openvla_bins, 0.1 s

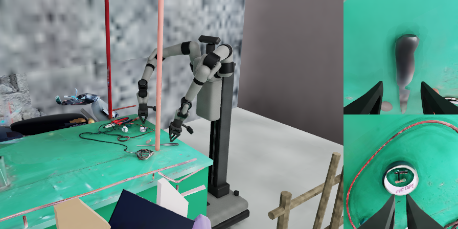R -192 50 2054, -1 94 34, 5 34 -94, 12. L -2 148 1847, -34 89 29, 8 34 -94, 42. Camera 817, 0 -94 -34

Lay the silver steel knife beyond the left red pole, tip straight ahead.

128 128 128 128 128 128 35 127 131 128 127 128 127 119
